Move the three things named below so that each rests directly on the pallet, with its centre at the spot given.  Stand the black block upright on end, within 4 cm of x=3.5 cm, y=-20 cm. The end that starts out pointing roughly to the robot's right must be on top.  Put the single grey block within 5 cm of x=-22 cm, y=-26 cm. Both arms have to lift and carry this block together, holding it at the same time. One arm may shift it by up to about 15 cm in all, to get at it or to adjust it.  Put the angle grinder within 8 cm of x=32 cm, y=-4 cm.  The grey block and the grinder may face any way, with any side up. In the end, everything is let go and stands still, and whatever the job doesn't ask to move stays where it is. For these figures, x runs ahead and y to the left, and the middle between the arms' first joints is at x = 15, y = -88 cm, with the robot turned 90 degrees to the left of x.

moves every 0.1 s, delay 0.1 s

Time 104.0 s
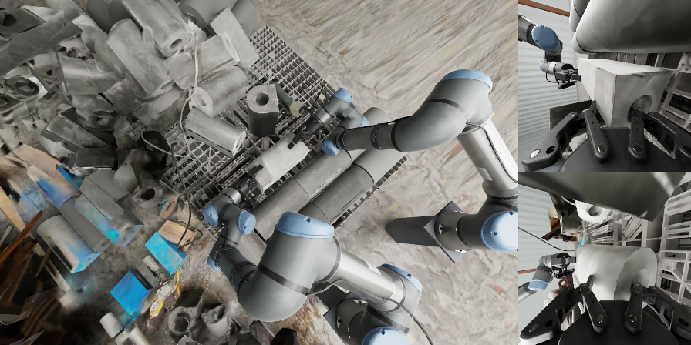C577 R539769338435555447542584535067 L504769313557547567470588464058

R487500489 L486499489
R488500490 L487499490
R488500490 L487499490
R488500490 L487498489
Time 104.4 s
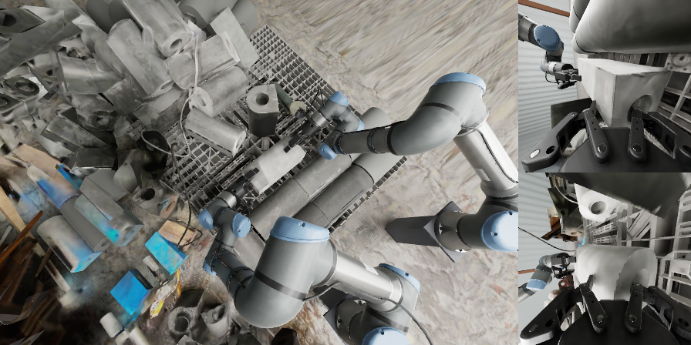C577 R535769335435555447542584535067 L500769309557547568470589464058

R487500489 L486498488
R487500489 L486498488
R487501489 L486499489
R487501489 L486499489
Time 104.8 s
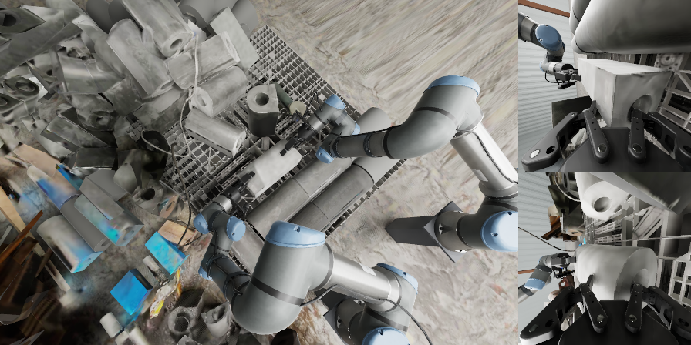C577 R530769331435555447542584535067 L496769305557547568470588464058

R488501491 L488499490500499500490
R488501490 L488499489
R488501490500499500490 L488499489
R487501489 L487499488
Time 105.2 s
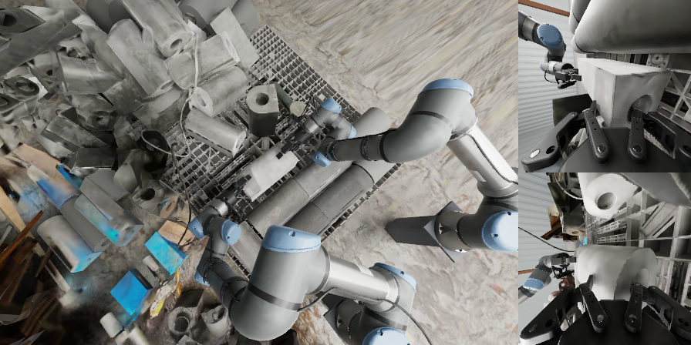C577 R526769327435554446542584535067 L492769301557547568471588464058

R487501490 L487499488501499500490
R487501489 L487500488
R487501489500499500490 L487500488
R489501491 L489500490500499500490
